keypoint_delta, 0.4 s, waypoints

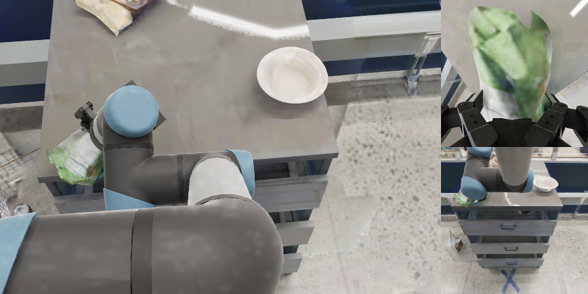R -232 873 523, -37 87 33, 64 49 -58, 76. Camera 929, 0 86 51, 100 0 0

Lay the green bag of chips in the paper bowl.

R513454508503502497497498503
